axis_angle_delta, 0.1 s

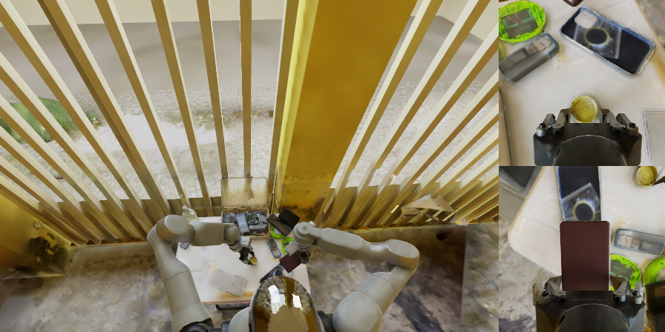R 354 -196 99, 4 -2 -100, 88 48 2, 79. L 382 35 15, -15 -38 -91, -93 37 0, 44. Camera -52 56 1333, 65 -4 -76, -9 -100 -3

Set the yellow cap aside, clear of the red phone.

right position: -1.2 2.6 -1.6; rotation: 0.00 0.36 0.93 2.7; gripper: 3.9
left position: 0.2 -0.1 0.0; rotation: -0.42 -0.88 -0.22 0.3; gripper: 0.0
